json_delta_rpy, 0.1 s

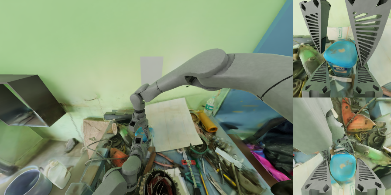R 483 75 119, 2 -1 -100, 45 89 0, 113. L 490 66 61, 84 -10 -53, -12 -99 0, 116. Base. Camera 53 25 702, 86 1 -51, 1 -100 -1

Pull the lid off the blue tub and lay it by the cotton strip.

{"right": {"position": {"x": 0.9, "y": 0.0, "z": 0.5}, "rotation": {"roll": 0.0, "pitch": -0.1, "yaw": -0.7}}, "left": {"grip": 0.98}}
